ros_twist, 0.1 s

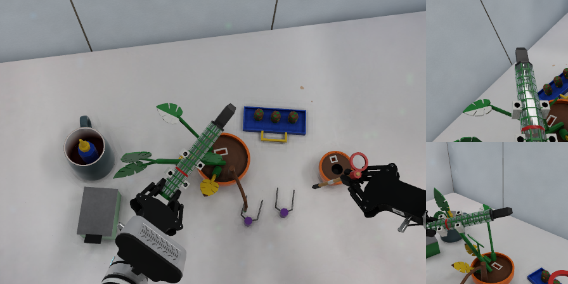R 328 -217 209, 59 64 -50, 74 -68 0, 5. L 350 71 164, 79 -33 -52, -57 -70 -42, 25. Camera 102 23 1030, 35 -4 -94, -11 -99 0

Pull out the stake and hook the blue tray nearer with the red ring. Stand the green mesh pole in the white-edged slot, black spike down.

right_twist: {linear: {x: 0.000, y: 0.000, z: 0.000}, angular: {x: 0.00, y: 0.00, z: 0.00}}
right_gripper: {position: 0.000}
left_twist: {linear: {x: 0.064, y: -0.055, z: 0.049}, angular: {x: 0.23, y: -0.04, z: -0.14}}
left_gripper: {position: 0.000}
